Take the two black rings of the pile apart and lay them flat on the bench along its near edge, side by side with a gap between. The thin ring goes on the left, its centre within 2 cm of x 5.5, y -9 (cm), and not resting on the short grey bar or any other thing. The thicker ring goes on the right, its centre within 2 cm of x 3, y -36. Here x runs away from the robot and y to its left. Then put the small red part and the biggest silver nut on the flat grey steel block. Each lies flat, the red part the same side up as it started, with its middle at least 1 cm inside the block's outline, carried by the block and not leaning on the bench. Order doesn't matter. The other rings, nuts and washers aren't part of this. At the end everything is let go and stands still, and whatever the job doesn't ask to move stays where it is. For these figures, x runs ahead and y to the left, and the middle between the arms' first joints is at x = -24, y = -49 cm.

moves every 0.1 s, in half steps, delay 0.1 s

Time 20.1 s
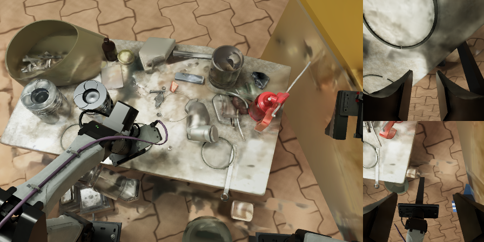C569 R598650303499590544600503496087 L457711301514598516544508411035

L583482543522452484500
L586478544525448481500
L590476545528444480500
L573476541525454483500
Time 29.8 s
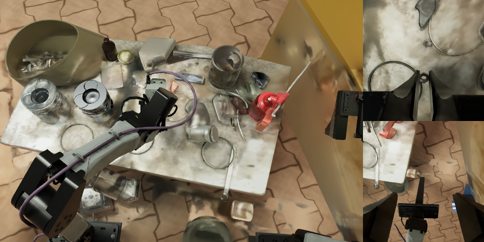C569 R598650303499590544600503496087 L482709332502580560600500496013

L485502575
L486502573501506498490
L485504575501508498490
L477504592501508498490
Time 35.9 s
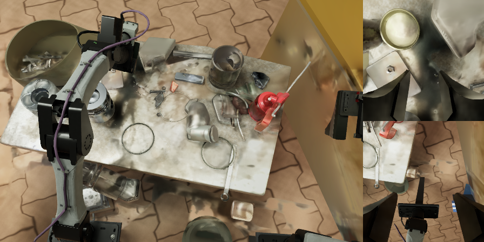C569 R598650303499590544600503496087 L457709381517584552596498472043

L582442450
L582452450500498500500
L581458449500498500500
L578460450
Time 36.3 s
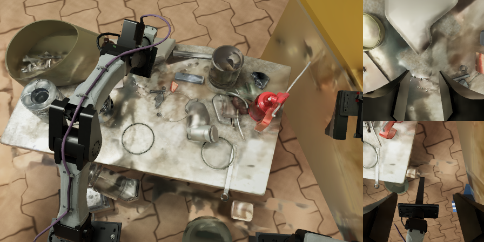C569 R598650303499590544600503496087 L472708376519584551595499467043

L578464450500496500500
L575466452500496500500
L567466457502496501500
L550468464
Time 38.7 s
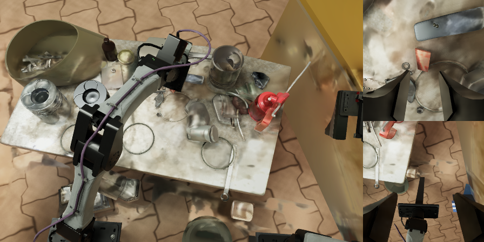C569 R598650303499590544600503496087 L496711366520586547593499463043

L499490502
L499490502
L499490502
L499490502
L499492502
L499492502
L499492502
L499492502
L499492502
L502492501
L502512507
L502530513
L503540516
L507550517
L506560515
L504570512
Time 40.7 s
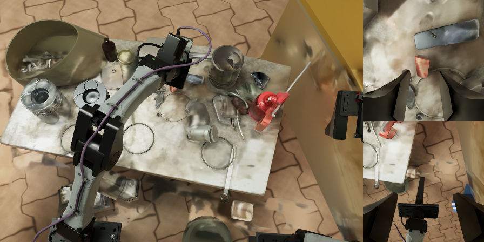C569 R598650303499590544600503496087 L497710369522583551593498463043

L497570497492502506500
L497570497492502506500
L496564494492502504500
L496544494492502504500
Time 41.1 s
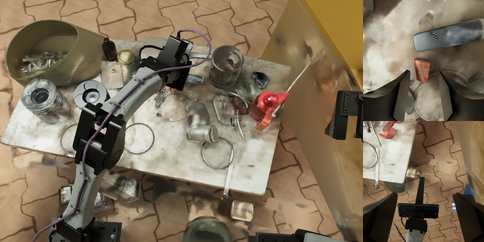C569 R598650303499590544600503496087 L497715369521584550593498463043

L498516499497502501460
L503496505503502499460
L501494504501500498476
L501494503501500498479
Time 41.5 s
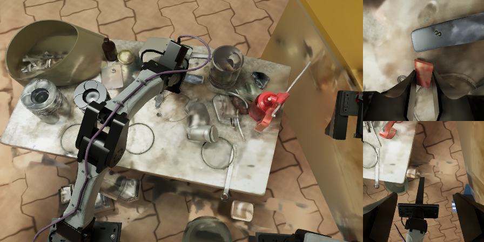C569 R598650303499590544600503496087 L497720368520585548593499463022

L499496502500500500479
L499496502500500500479
L499476502
L499456502
L499438502
L495432496
L493450489
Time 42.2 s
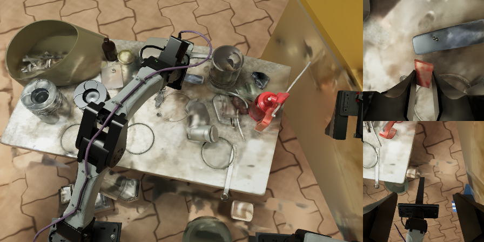C569 R598650303499590544600503496087 L498714370521584550593499463022

L491470484495500503490
L489484482493500502490
L491484484
L492484487
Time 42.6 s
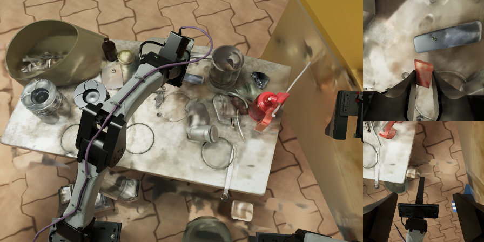C569 R598650303499590544600503496087 L498711370521585549593499463022

L493482489
L494480492
L497480495
L501478498
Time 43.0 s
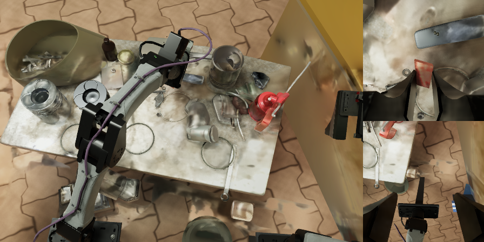C569 R598650303499590544600503496087 L497712368519586547593499463022

L504476501
L503476503
L503478503
L503482505
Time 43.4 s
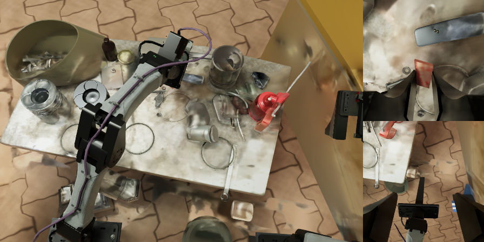C569 R598650303499590544600503496087 L496711368520586546593499463022

L503490503
hold
hold
hold
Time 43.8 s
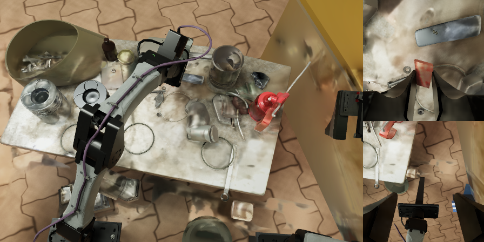C569 R598650303499590544600503496087 L497709368521585548593498463022

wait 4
L500504500
L500504500
L500504500
L490500499
L480494497497502501490
L450494498495504503490
L422494499494504504490
L412496498494504504490
L406504496492506506490
L413512496490508505490
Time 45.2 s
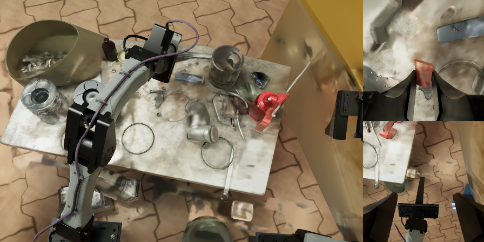C569 R598650303499590544600503496087 L486706371520586548593499463022

L413520496488510504490
L434520488488510504490
L435522486488510504490
L432524488488510504490
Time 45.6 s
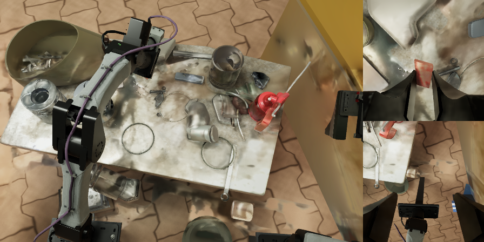C569 R598650303499590544600503496087 L473706374520586546593499462022

L421524490488510504490
L434524488489508502490
L430528487489508502490
L435530486489510502490
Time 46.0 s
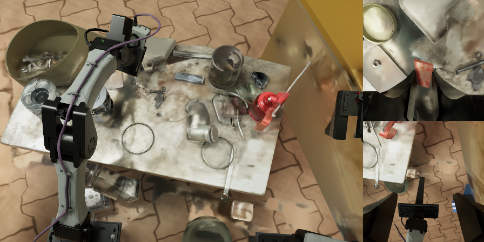C569 R598650303499590544600503496087 L461707376519587545592500461022

L434534484487510502490
L447534482487508502490
L454536480487506500490
L467540480487506500490
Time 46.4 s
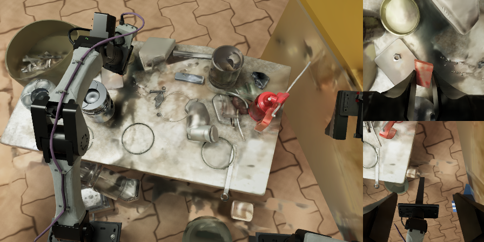C569 R598650303499590544600503496087 L450707377519588544591500459022

L475540479487506500490
L476546477487506500490
L479552476487506500490
L485554476487504500490
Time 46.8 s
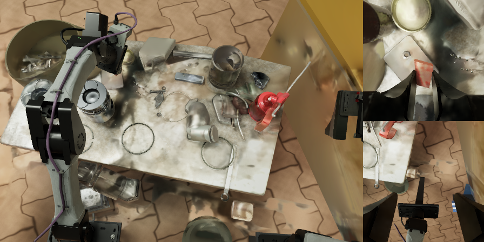C569 R598650303499590544600503496087 L446708377520588544591500458022

L491552478487504500490
L497550484492504499490
L501554485492504499490
L500558487492502499490
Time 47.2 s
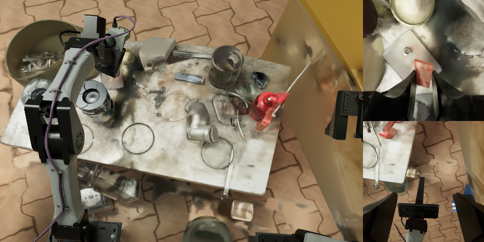C569 R598650303499590544600503496087 L445710375520589541590500457022

L499548491494502498490
L500544494494502498490
L499544491492502497490
L499542491492502497490
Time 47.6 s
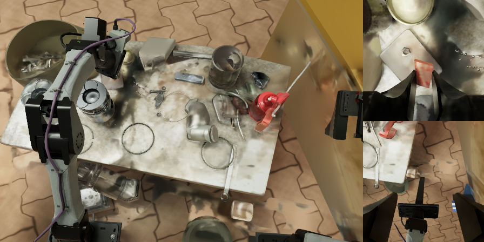C569 R598650303499590544600503496087 L445712375520589541590500457022

L499542491492502499490
L499542491494502500490
L499542489492502499490
L499538491492500499490
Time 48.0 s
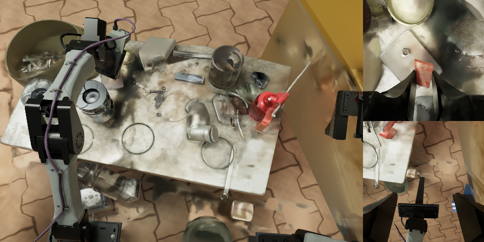C569 R598650303499590544600503496087 L445713375520589541590499456022

L499528496
L499516496
L501504498
hold
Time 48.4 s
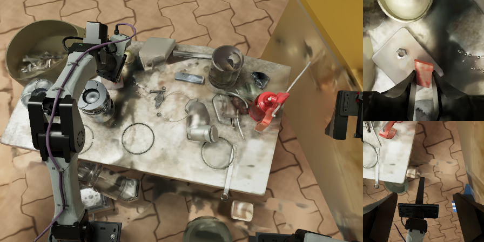C569 R598650303499590544600503496087 L444717374521590538590498456022

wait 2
L500498500500500500519
L500498500500500500519
L500498500500500500517
hold
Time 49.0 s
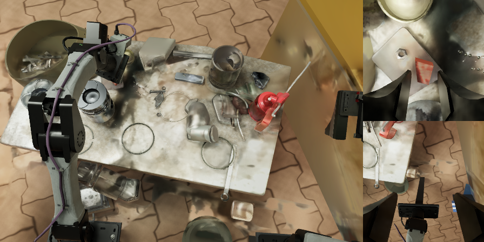C569 R598650303499590544600503496087 L444717374521590538590498456040

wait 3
L500468500
L500438500
L507420498499510504500
L513412494497518508500
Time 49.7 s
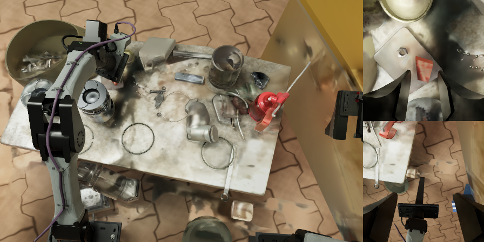C569 R598650303499590544600503496087 L444714374521590539590498456040

L530434472492532512500
L550464447483542518500
L564494422478548520484
L572502411478550522484
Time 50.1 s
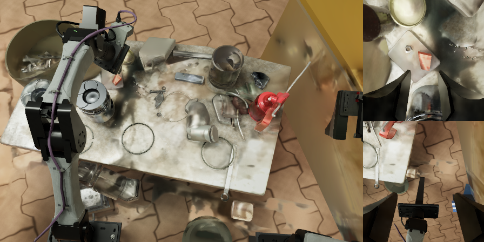C569 R598650303499590544600503496087 L447703374522590537584502445037

L553500423483538518490
L536490417487534519500
L527474414494532519500
L524460417498532518500
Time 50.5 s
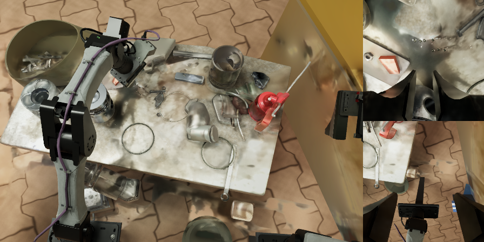C569 R598650303499590544600503496087 L457709363522595521570500429025

L526454418503534516500
L528458417503534516500
L522468410502534518500
L515468444506526515500
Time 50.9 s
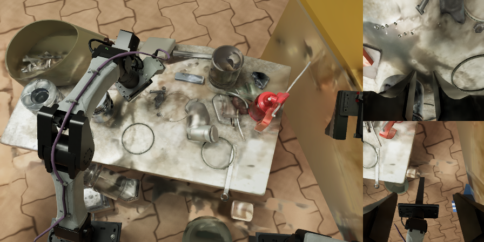C569 R598650303499590544600503496087 L462708348520597513558499418025

L510470444508526513500
L508470439508526513500
L507474418505530516500
L509468442506524513500
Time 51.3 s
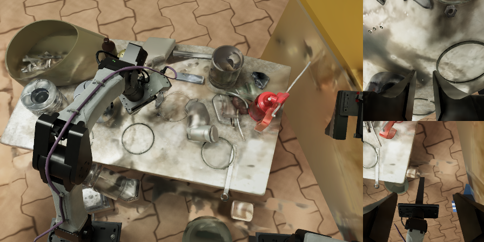C569 R598650303499590544600503496087 L464709337517598508547499412025

L507470441506526513500
L501474435506526513500
L497480415503530516500
L500474437504526512500
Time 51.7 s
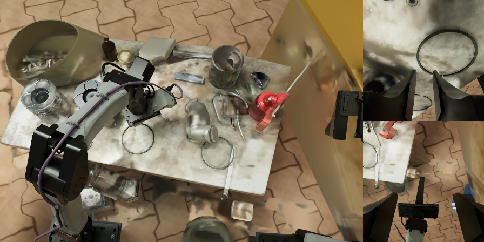C569 R598650303499590544600503496087 L466709326514599505536500407025

L502476439504528512500
L496482437504528514500
L492486423501530517500
L495482446504524514500
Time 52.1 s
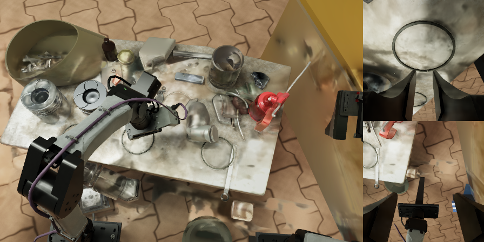C569 R598650303499590544600503496087 L467709315510599501523499403025

L493484458504524514500
L488488462502524513500
L486492459501526515500
L488488462502526513500
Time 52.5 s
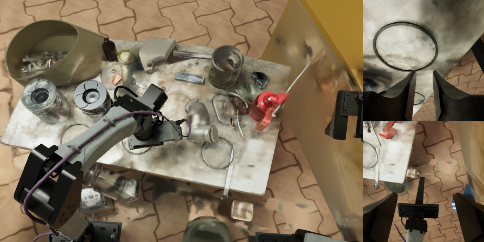C569 R598650303499590544600503496087 L468711309507600499512498401025

L489484471502520511500
L487486481503516510500
L486490485503514510500
L486496487502514511500
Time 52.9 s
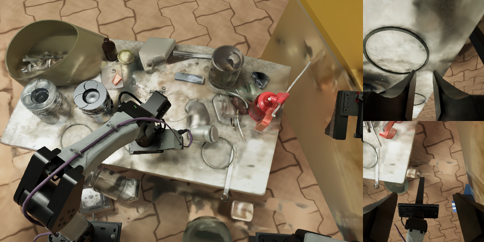C569 R598650303499590544600503496087 L468712305504600497503497400025

L489498488503514510500
L491500490503514510500
L490500492503512510500
L490496492503510510500
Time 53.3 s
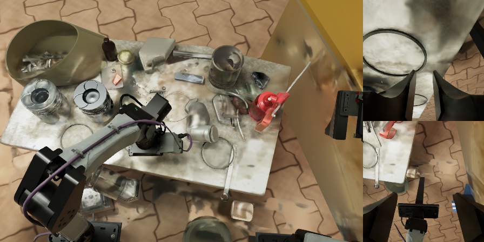C569 R598650303499590544600503496087 L467713304503600496499496400025

L490494492503508510500
L488494492503506510500
L488494492501506509500
L488492492501504509500
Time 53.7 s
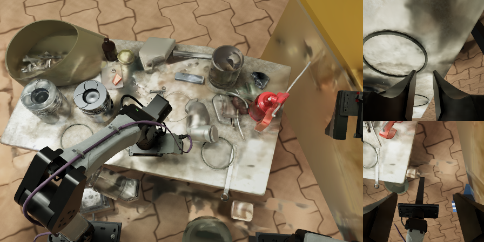C569 R598650303499590544600503496087 L467713304503600497498497400025

L490492492502504507500
L490492492500502506500
L490492492
L494492494
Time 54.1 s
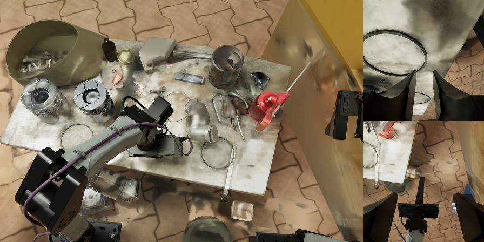C569 R598650303499590544600503496087 L467714304500600498496498400025

L496492494
L497494495
L499494496
hold
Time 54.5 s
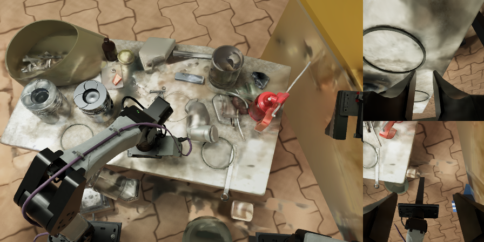C569 R598650303499590544600503496087 L466713304499600498496498400025

hold
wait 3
L501520503
L501540503
L503550503
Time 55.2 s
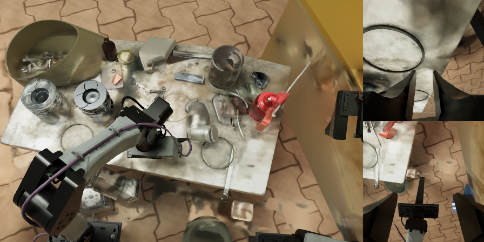C569 R598650303499590544600503496087 L465713303498600497496497400025

L506554508
L510552514
L508554513
L507544511
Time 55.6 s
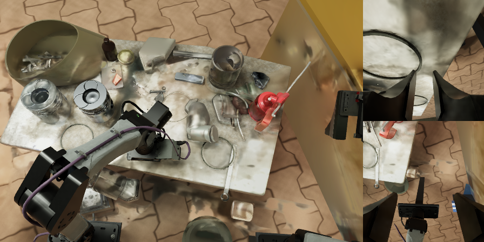C569 R598650303499590544600503496087 L465717302498600497496497400025

L507534511
L507528511
L506526508
L504526508
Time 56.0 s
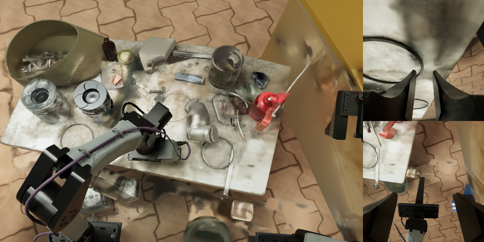C569 R598650303499590544600503496087 L465719303499600498496498400025

L504526506
L503522505
L501514503
L501504503501500498476
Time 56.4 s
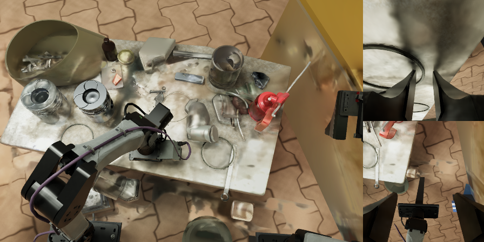C569 R598650303499590544600503496087 L466722303498600498496497400025

L501504503501500498476
L500504500500500500489
L500504500
L500504500
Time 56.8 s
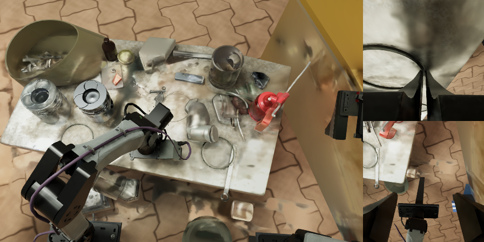C569 R598650303499590544600503496087 L466722304498600498496498400004

L500504500
L500490500
L500474500
L500460500
L500446500
L500446500
L501450503
L501456503
L501458503
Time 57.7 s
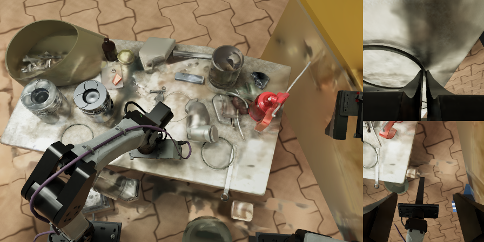C569 R598650303499590544600503496087 L466720303497600497496497400004

L501464503
L498478499
L497492497
L497500497
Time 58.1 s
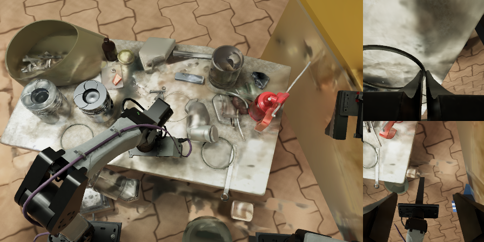C569 R598650303499590544600503496087 L466715304499600499496499400004

hold
L501502503
L503502503
L503502503
L503502503
L501504503
L501504503
L501504503
L502504501
L508500496
L515498492
L536508476
